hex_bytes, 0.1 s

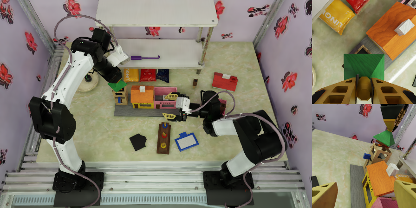R 46 789 434, -97 9 20, 16 -36 92, 60. L -166 743 548, 26 94 24, 70 -1 -72, 15. Camera 952, 0 87 49, 100 0 0

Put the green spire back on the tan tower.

8008008008008008005B67FD7FD80B800800800FFF
